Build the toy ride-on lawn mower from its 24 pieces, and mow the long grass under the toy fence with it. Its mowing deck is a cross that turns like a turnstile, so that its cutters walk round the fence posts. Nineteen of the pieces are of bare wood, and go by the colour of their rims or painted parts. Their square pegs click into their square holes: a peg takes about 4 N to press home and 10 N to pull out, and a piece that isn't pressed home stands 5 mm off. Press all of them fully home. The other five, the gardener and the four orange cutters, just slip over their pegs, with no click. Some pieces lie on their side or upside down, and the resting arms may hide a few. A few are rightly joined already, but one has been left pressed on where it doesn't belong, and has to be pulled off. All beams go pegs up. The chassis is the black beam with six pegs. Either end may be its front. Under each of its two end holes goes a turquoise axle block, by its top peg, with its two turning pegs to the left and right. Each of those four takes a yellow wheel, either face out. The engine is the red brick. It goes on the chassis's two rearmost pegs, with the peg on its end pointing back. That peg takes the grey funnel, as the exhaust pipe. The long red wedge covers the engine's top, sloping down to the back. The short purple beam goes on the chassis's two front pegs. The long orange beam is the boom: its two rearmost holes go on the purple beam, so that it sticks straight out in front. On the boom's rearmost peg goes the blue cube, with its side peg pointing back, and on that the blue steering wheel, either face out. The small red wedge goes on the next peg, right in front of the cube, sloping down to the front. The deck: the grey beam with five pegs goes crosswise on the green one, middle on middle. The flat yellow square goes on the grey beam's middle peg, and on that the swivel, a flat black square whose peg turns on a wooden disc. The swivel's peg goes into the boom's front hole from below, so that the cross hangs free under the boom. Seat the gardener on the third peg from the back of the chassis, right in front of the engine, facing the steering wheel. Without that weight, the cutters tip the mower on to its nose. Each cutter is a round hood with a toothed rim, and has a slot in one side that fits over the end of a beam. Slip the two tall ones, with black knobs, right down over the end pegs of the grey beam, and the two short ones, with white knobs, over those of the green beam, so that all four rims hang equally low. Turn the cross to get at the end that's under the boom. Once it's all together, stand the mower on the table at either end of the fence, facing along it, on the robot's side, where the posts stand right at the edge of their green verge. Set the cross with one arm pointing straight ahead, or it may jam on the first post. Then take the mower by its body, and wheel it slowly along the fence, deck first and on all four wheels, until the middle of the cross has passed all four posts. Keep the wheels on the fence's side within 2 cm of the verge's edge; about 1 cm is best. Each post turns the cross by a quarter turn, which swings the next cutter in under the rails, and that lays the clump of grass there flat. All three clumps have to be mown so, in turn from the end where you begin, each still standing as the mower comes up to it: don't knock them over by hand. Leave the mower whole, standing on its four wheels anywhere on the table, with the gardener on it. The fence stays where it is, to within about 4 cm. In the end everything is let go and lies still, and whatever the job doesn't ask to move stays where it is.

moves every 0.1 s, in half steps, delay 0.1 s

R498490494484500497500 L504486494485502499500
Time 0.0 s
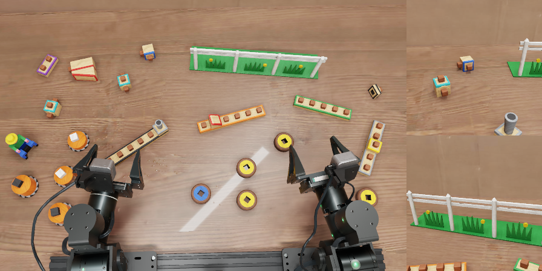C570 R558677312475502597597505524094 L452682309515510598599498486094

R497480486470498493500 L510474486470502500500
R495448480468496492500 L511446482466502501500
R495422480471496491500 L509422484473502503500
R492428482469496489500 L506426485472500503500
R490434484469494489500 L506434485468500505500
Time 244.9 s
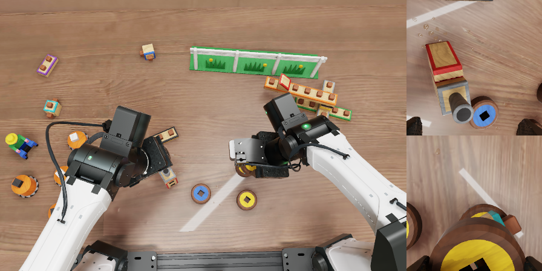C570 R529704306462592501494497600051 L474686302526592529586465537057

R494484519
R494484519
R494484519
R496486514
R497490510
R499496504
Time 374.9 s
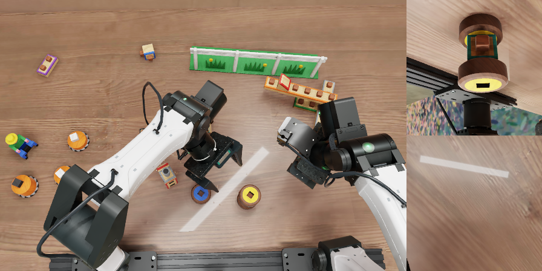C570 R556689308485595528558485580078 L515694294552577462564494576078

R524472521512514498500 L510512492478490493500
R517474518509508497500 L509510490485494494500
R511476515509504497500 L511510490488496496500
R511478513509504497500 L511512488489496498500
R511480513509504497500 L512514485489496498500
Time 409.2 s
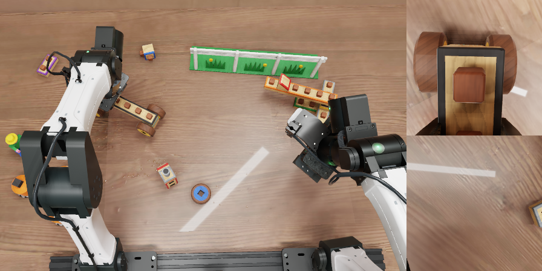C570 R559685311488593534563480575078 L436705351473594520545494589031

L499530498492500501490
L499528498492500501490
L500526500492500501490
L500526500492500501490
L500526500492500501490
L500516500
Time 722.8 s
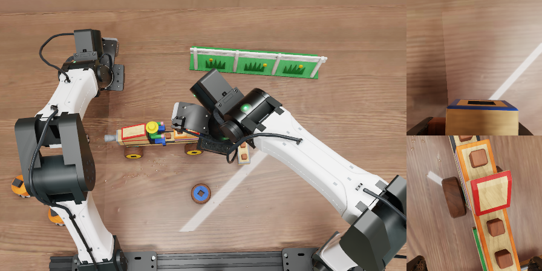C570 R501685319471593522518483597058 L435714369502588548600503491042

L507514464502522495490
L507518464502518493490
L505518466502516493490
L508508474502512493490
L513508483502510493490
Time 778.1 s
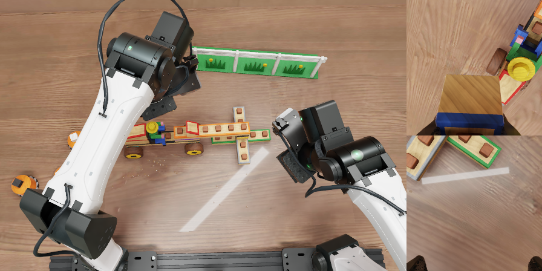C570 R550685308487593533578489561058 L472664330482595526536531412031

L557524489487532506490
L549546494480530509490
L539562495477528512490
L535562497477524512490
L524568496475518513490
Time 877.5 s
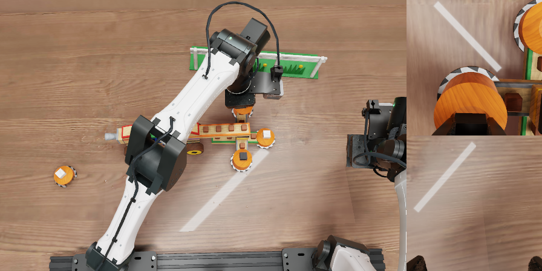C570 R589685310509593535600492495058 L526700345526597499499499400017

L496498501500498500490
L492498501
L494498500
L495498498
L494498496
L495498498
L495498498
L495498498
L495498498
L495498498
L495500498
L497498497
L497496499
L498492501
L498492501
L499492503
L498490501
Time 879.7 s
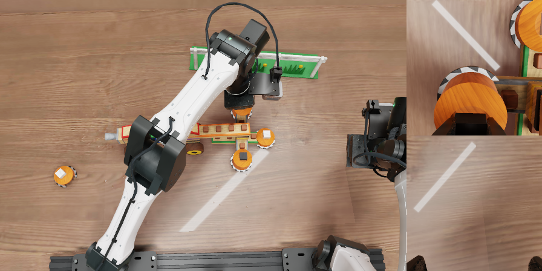C570 R589685310509593535600492495058 L526700344525597499499499400017

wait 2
L500506500
L500510500499500503490
L500514500
L500518500497500503490
L499520498
L499522498495500504490
L499530496493500504490
L501534496491500505490
L499540498491500505490
L502546499491500505490
L503550503491500505490
L503554501491500505490
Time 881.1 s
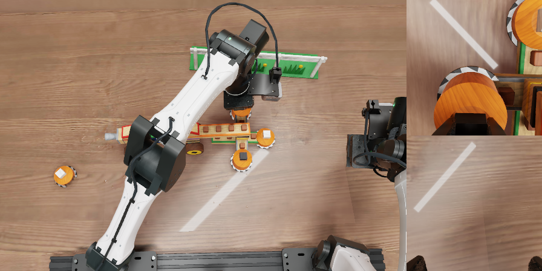C570 R589685310509593535600492495058 L525701343524597497499497400017

L503554503491500505490
L500552500492500507490
L501556502493500504490
L499558503497500503490
L496558499499498503490
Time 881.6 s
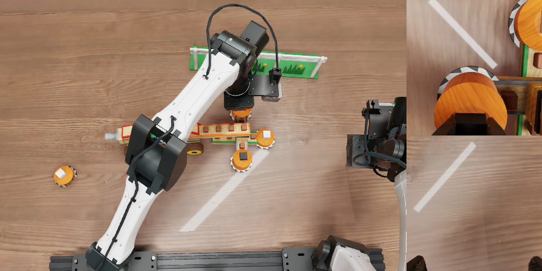C570 R589685310509593535600492495058 L526704344525597498499498400017

L492548494499498503490
L494520496
L495500498
L496500499
L497506499
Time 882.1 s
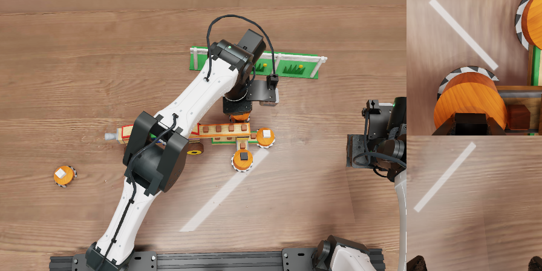C570 R589685310509593535600492495058 L525709344525597498499498400017

L497508499
L497508499
L497506499
L497504499
L497502499
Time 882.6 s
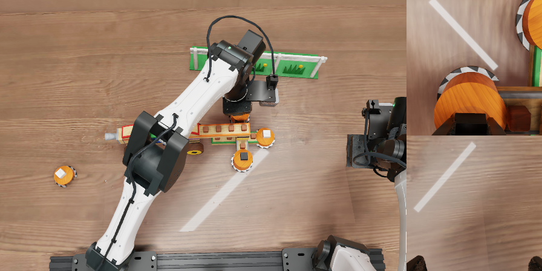C570 R589685310509593535600492495058 L525709343525597497500497400017

hold
hold
L498502501500502500528
L498502501500502500528
L498502501500502500519
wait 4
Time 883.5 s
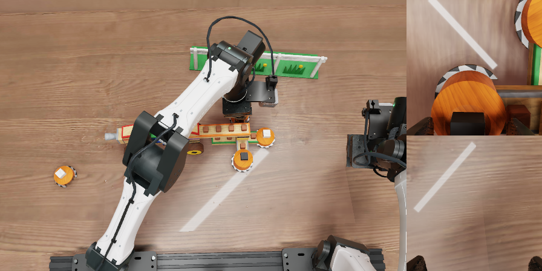C570 R589685310509593535600492495058 L525710343524597497500497400044

hold
L499478504504500499500
L499458511507498496500
R484478514497502503486 L496436512509498495500
R467456526494504508486 L492420513509498495500
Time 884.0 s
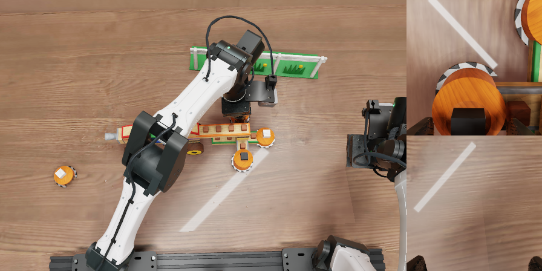C570 R588685309508594533600493495052 L523708343524597497500497400044

R450456546495504510493 L492416513511494494500
R439468557499502511500 L493424511511492496500
R433486557495500510500 L491432505508490499500
R453490537496502508500 L496450508506492500500
R452490538496502506500 L475456513510482499500
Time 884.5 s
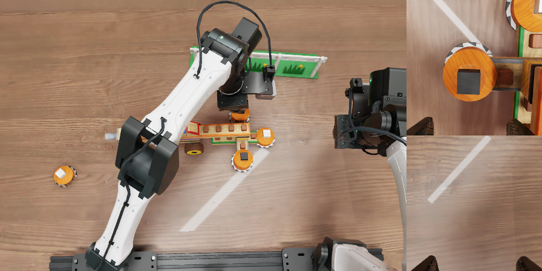C570 R577680319501596529600499499045 L521696343524597500502499400044

R441490539496500506500 L450458515514474497500
R428492550494498506500 L424456513512468498500
R450496534496502506500 L442466509508474499500
R450494532497504503500 L441484507506474500500
R438490536495502504500 L437500502506472500500
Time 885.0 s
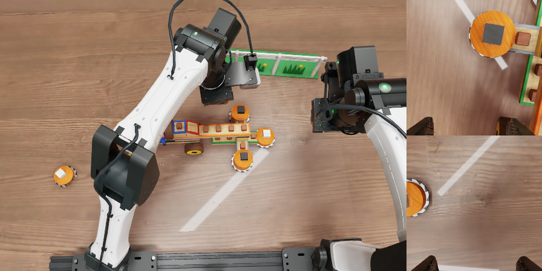C570 R565680326497597525600503501045 L509688345525596511517507402044

R424492543495500504500 L420502502504466501500
R447496531 L438494504504472501500
R445496525495504504500 L442492503506472500500
R436492528494504502500 L439496500506472500500
R419494536494502502500 L423498497504468501500
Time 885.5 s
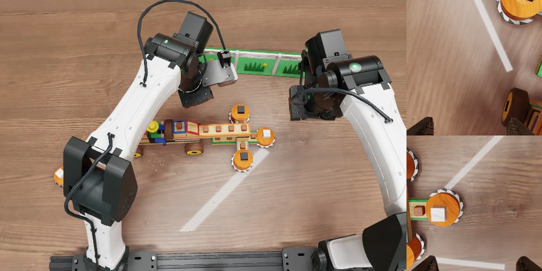C570 R552679332494598520600505503045 L495688345523596519533511406044

R443498526 L441496501504474501500
R444498523496504501500 L443496500506474500500
R434496524494504502500 L442498497506472500500
R422498526494502502500 L430498494504468501500
R439502521494504500500 L444496498504472501500
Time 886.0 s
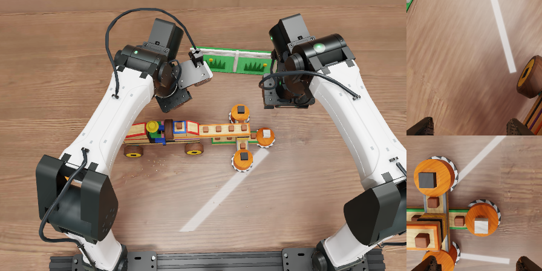C570 R538679337493598516600507504045 L481687344519594527549515414044

R450504515496506499500 L453498499504476501500
R454504514498506501500 L459502497504478501500
R456504513497504499500 L461502496504480501500
R463506508496504499500 L466500499503482501500
R470504510 L475502500502484499500
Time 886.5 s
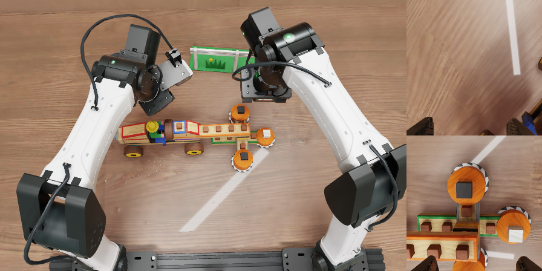C570 R529680340493599513600507503045 L472686343515593533559518421044

R481510506 L485504501502488499500
R487514505 L494506500500492500500
R491518503 L498504501
R491524503 L499504503
R492530501 L499504503
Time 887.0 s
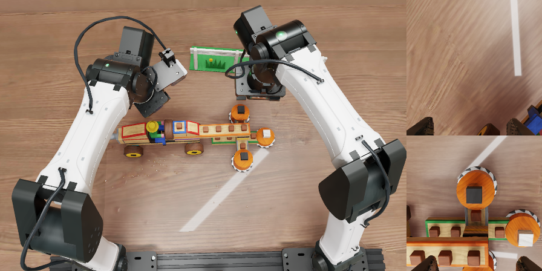C570 R527680341492599515600508501045 L471686343514593534561519423044

R494532496494502496500 L499504503
R494526496494502496500 L499504503
R494522496494502496500 L499504503
R497522497
R497520497
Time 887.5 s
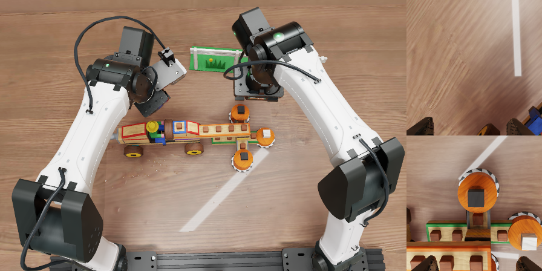C570 R527682341492599514600508500045 L470686343513593534563519425044

R497518497
R499514496
R501510497
R502506499
hold
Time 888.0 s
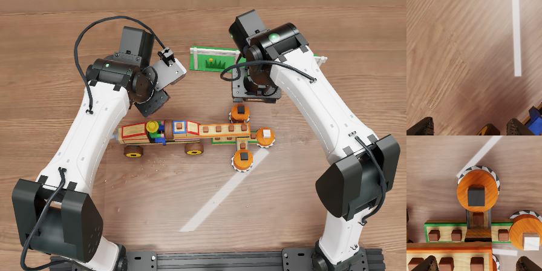C570 R526684341494599512600506500045 L470686343513593534563519425044

hold
hold
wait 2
R498524507495498498500
R497548516490496495500
R495570523487496494500
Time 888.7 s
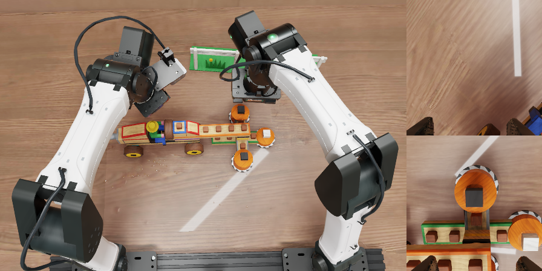C570 R526688341496600508600504500045 L470686343513593534563519425044

R491570530487494494500
R493548530492494496500
R496536520495494498500
R501524510497494499500
R503518508497494499500
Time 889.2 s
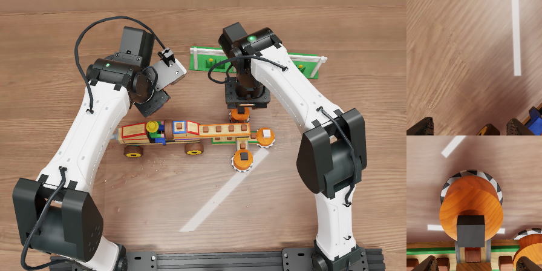C570 R525703343501600498600499502045 L470686343513593534563519425044

R504522505
R503524503
R503522501
R502518499
R500518500
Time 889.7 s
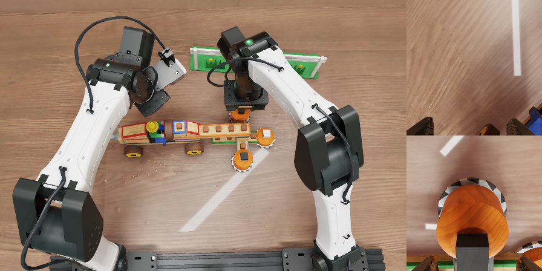C570 R525707343502600497600498502045 L470686343513593534563519425044

R500512500
R500506500
R498498507503496501500
R496492512508496504500
R496492512506496504493
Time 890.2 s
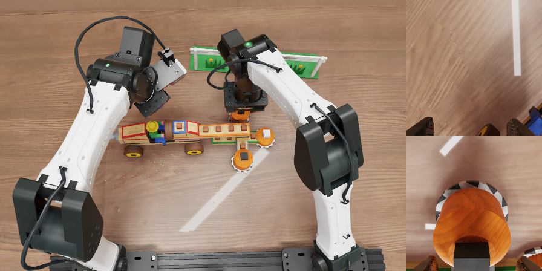C570 R525709344501600498600499503045 L470686343513593534563519425044

R499492504503496501493
R499490503
R499490503
R499490503
R499490503
R499490504503498501494
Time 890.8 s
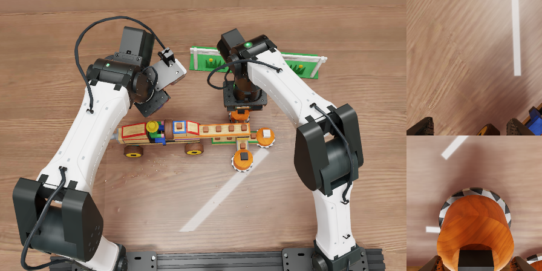C570 R525709344501600499600499503039 L470686343513593534563519425044

R499490504503498503494
R498490505
R499490503
R499490503
R499492503
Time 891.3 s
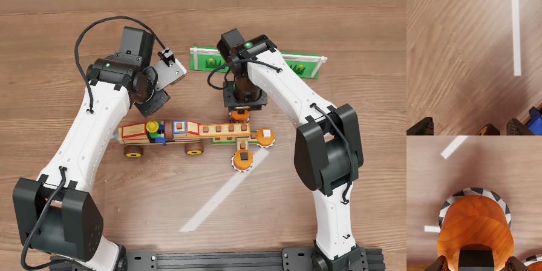C570 R525709344501600499600499505034 L470686343513593534563519425044

R499492503503502501494
R499492503503502501494
R499492503
R499492503
R499492503
R499492503
R499494503501502502473
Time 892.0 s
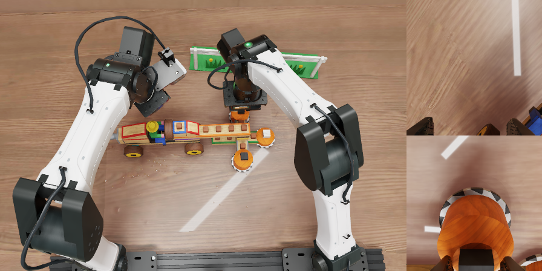C570 R525708344501600499600499505028 L470686343513593534563519425044

R501496502501502502473
R501498502500500500483
R500498500500500500484
R499498503500500500484
hold
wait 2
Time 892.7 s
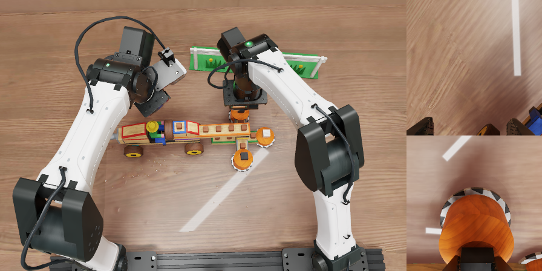C570 R524708345500600500600500504018 L470686343513593534563519425044

hold
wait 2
R513502500500518500490
R523502500500534500490
R530502496498546501490
R535504492498554501490
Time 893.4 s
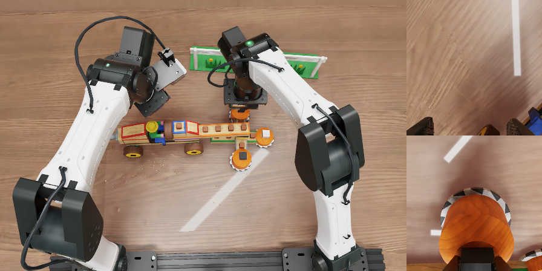C570 R526708345500600500600500494018 L470686343513593534563519425044

R538504487498556501490
R535502486500558500490
R535502484498558501490
R534504482498560501490
R533504478498560501490
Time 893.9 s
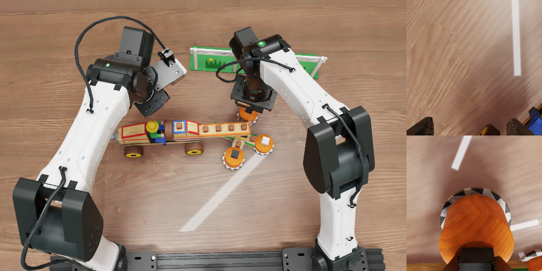C570 R531707344500600500592500460018 L470686343513593534563519425044

R532504476498560501490
R530504475498558501490
R529504473498558501490
R526504470498558501490
R525504468498560501490
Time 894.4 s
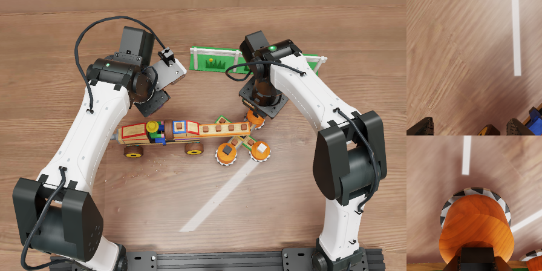C570 R536707341500600500573500431018 L470686343513593534563519425044

R523504467498560501490
R521506468498560501490
R520508466498560501490
R520508466497560499490
R517508464496556499490
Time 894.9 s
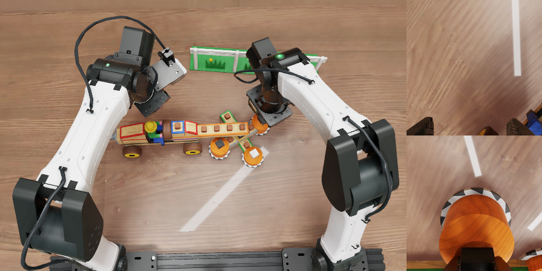C570 R539707336500600501544501410018 L470686343513593534563519425044

R514510468496550499490
R512512468497544499490
R511512471497540499490
R509510470497540499490
R509512471497540499490
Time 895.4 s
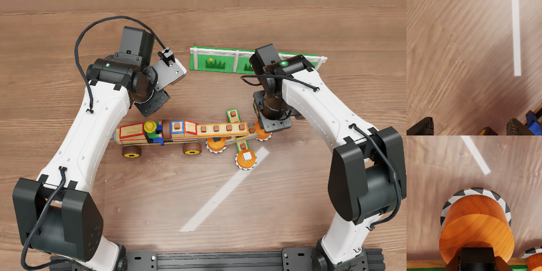C570 R540707332499600500519500402018 L470686343513593534563519425044

R509510478497530499490
R509510482497520499490
R508510487499510498490
R508510487499506498490
R508510487
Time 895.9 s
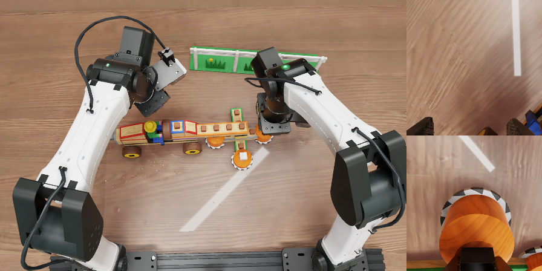C570 R540707330499600500507500400018 L470686343513593534563519425044

R506510487
R507510489
R508510491
R506508494
R505506496
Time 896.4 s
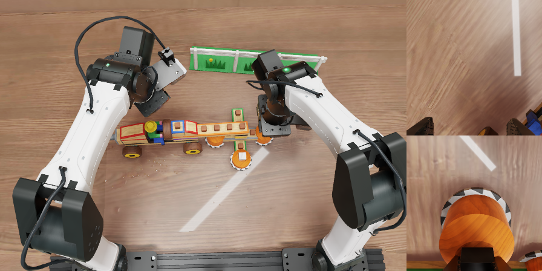C570 R541708329499600500505500400018 L470686343513593534563519425044

R504504499
R504502499
hold
hold
hold
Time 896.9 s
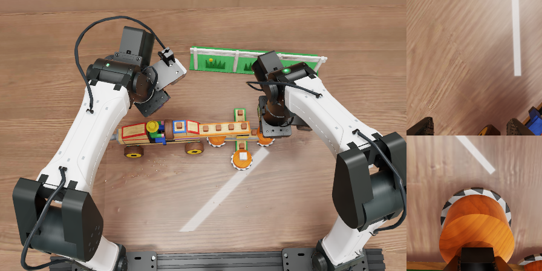C570 R541708329500600500505500400018 L470686343513593534563519425044

hold
R497500499498498501528 L483478493498500501500
R497500499498498501528 L463458485496500501500
R498500501498498501520 L439460476495502504500
L431472471497504503500
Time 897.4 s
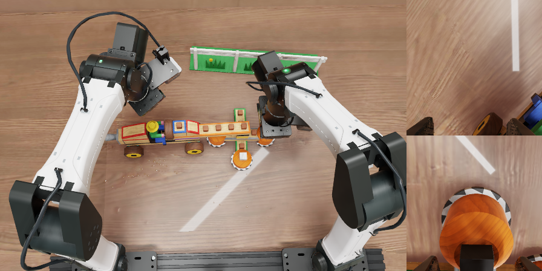C570 R541708329500600500505500400044 L464683342511595531564517425044

L426478464496506501500
L454476469500508500500
R496484506503500501500 L456482462498508501500
R494466508505500502500 L451488455496508499500
R493452515508500504500 L433490447496506499500
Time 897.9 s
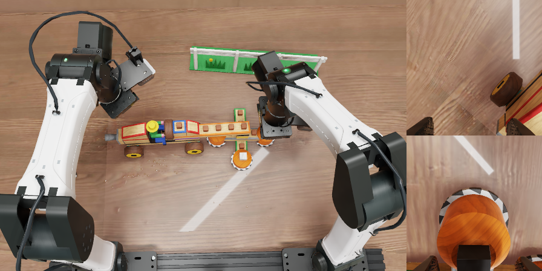C570 R542707329501600499506499400044 L450681337508596527564516425044

R491456516508500506500 L455494456497506499500
R493464511506500504500 L462500450495508498500
R498470501503500501500 L459506440490506497500
R499472498500502500500 L441506431488504496500
R498476501 L463504447492506496500
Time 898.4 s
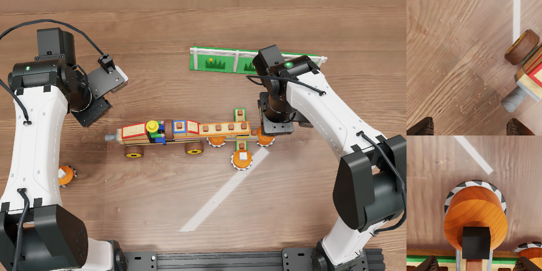C570 R542703328501600498506498400044 L436680330507597524566513426044

R496480508 L467502446494506496500
R496484508 L464504438494504494500
R496484508 L448504429494502494500
R496484506 L471504445496504493500
R496484506 L474504443496506493500
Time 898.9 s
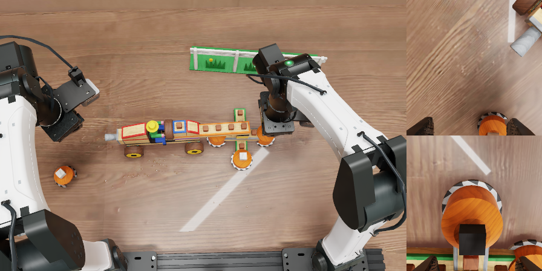C570 R542702329501600498506498400044 L424679322507597522568511428044

R498486505 L472506436495504491500
R497490503 L457506424494500489500
R498494501 L478504442497504491500
L483504443499504490500
L481506437499502490500
